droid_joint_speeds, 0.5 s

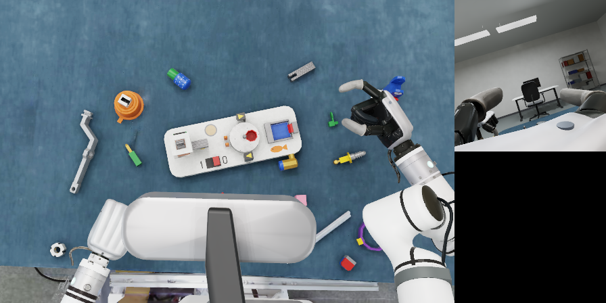R joints 71 -113 -82 -75 -10 113 136, 423 -181 246, 15 88 45, 95 -1 -30, 61, tips -4 83 137, -14 135 153, -14 79 81, -30 80 71, -46 83 61. L joints 15 -83 -8 -98 118 61 46, 212 237 92, 20 -29 -94, 87 -40 31, 53, tips 2 83 133, 19 130 150, 18 80 82, 34 81 71, 54 79 71. Camera 199 41 1120, 15 0 -99, 1 -100 0

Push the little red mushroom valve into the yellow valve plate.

[0.13, 0.05, 0.21, 0.06, -0.53, 0.01, 0.31, 0.31, 0.000, 0.000, 0.000, 0.000, 0.000, 0.000, 0.000, 0.000, 0.000, 0.000, 0.000, 0.000, 0.000, 0.000, 0.000, -0.01, -0.23, -0.03, 0.03, 0.32, 0.02, 0.58, 0.94, 0.000, 0.000, 0.000, 0.000, 0.000, 0.000, 0.000, 0.000, 0.000, 0.000, 0.000, 0.000, 0.000, 0.000, 0.000]
